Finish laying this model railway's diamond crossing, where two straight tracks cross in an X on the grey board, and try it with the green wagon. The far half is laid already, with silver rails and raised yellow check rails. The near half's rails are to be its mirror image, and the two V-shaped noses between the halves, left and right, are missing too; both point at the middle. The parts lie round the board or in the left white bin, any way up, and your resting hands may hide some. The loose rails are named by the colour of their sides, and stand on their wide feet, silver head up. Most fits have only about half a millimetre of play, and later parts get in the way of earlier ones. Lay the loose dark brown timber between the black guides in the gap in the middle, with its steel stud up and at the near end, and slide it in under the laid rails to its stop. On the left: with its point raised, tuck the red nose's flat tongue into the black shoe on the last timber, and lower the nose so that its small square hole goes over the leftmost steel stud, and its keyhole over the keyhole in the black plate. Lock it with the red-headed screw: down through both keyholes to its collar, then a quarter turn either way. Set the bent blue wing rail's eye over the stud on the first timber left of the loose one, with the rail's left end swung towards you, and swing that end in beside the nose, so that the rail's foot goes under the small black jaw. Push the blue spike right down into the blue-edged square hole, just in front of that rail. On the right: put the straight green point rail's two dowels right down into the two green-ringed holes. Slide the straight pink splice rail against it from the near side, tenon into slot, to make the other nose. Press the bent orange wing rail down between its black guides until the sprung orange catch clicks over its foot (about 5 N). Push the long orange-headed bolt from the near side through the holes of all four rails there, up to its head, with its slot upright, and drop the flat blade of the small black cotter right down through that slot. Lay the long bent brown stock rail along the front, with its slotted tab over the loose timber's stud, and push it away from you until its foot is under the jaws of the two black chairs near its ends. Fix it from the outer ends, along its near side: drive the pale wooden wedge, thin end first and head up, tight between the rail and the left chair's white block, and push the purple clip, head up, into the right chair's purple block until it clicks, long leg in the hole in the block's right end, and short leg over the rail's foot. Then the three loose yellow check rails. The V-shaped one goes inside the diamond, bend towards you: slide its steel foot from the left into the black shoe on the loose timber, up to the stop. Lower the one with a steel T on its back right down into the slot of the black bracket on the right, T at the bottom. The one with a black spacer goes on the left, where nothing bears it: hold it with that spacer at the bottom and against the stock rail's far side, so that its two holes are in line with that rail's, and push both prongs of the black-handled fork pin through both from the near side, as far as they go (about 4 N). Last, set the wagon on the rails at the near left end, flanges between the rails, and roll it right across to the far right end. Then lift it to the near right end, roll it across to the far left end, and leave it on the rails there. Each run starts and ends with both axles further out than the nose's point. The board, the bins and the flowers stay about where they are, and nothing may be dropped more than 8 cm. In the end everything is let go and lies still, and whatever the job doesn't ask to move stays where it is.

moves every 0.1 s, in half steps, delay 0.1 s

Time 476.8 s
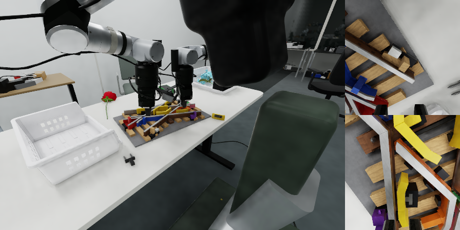C529 R514594440500600500477500597017e569518466 L471581397496600502502502400029e436496349

L495510478502514502500
L495514470500516502500
L493512472500516502500
L495510476500514502500
L495510476500514502500
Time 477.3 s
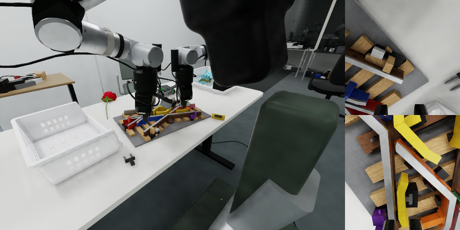C529 R514594440500600500477500597017e569518466 L470584391494600503488503401029e435495345

L495512474500516502500
L495512470500516504500
L495512470500514502500e492482496
L497512472500514502500e490480502
L489510478502516504500
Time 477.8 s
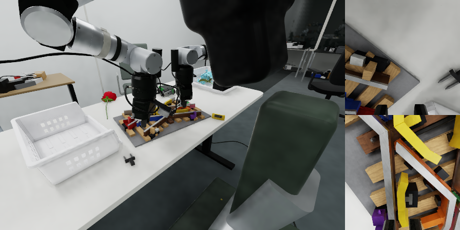C529 R514594440500600500477500597017e569518466 L469587384493600505475503403029e434492342

L493510476502516502500
L493510472500514502500
L495512470500514502500e494488498
L495512472500514502500e494486500
L491510474500516504500
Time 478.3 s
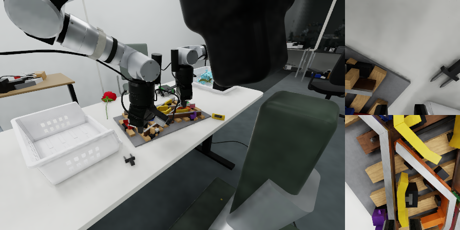C529 R514594440500600500477500597017e569518466 L467590378491599507462504408029e433489339

L491510476502516504500
L493512472500516502500
L493514470500516502500
L493512472500514504500
L495512470500514504500
